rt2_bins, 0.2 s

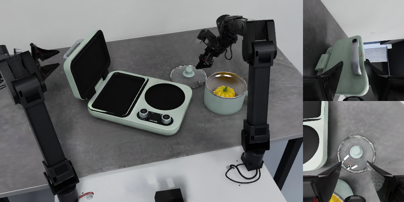R 451 -273 100, 30 45 -84, 79 -61 -4, 60. L 452 287 216, 43 -90 -10, -6 -14 99, 52. Camera -630 192 963, 71 -17 -68, -23 -97 0

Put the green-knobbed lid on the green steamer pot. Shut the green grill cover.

0 131 131 126 128 129 127 80 128 128 128 128 128 128 102
